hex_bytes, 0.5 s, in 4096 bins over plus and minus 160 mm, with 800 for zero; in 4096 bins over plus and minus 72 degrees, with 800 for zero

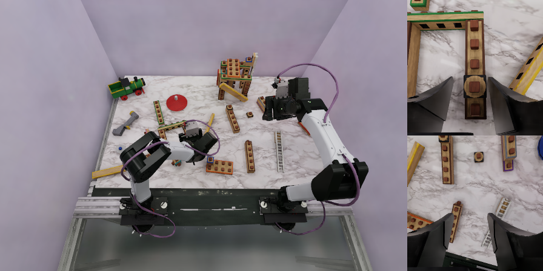R 312 729 509, -22 78 58, 96 9 25, 61. L -51 909 475, -30 51 81, 95 3 32, 59. Camera 939, 2 87 48, 100 -2 0

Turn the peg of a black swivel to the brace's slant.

7FC7FD8038008008004D47F57EC7E68087F480D4FA
